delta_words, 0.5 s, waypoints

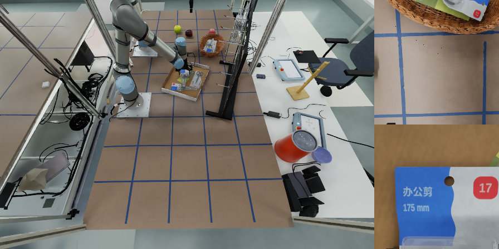R -34 984 1082, 8 100 -2, 100 -8 -2, 88. L 26 643 1484, 0 100 0, 1 0 -100, 87. Camera 997, -1 87 48, 100 1 0

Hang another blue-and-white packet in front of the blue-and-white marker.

R down 3 tipnear 1 close 4 L away 1
